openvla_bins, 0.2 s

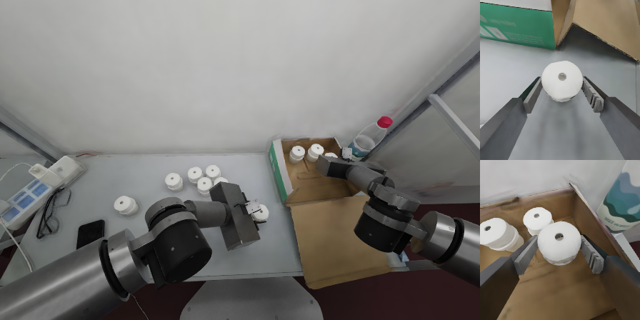R 306 -1 609, 9 -24 97, 99 17 -5, 46. L 53 153 522, 60 22 77, 35 79 -49, 47. Camera 584, 4 -54 -84

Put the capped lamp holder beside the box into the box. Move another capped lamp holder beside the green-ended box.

129 135 138 128 128 128 114 127 130 131 128 128 128 117
